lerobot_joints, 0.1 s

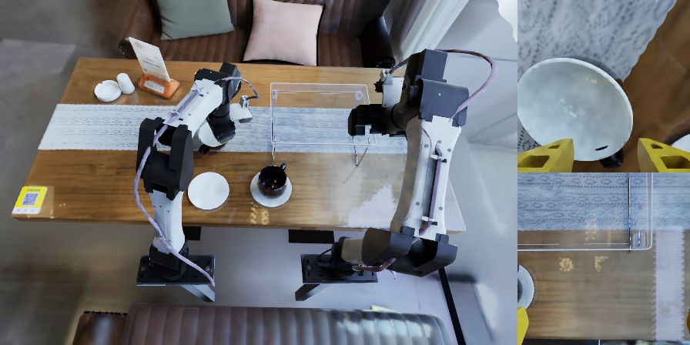R joints -13 77 98 -84 -5 -11, 272 -278 310, 47 -1 -88, -1 -100 1, 94. L joints -19 115 100 -68 -6 44, 398 117 111, 14 7 -99, -87 -46 -16, 37. Camera -152 22 873, 47 -3 -88, -1 -100 2
{"right_j1.pos": -13.2, "right_j2.pos": 76.6, "right_j3.pos": 98.2, "right_j4.pos": -84.2, "right_j5.pos": -5.2, "right_j6.pos": -11.2, "right_grip.pos": 100, "left_j1.pos": -18.6, "left_j2.pos": 115.5, "left_j3.pos": 99.6, "left_j4.pos": -67.6, "left_j5.pos": -6.3, "left_j6.pos": 43.8, "left_grip.pos": 40}

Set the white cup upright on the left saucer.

{"right_j1.pos": -13.2, "right_j2.pos": 76.6, "right_j3.pos": 98.2, "right_j4.pos": -84.2, "right_j5.pos": -5.2, "right_j6.pos": -11.2, "right_grip.pos": 100, "left_j1.pos": -18.3, "left_j2.pos": 114.6, "left_j3.pos": 93.6, "left_j4.pos": -64.0, "left_j5.pos": -6.0, "left_j6.pos": 44.1, "left_grip.pos": 40}
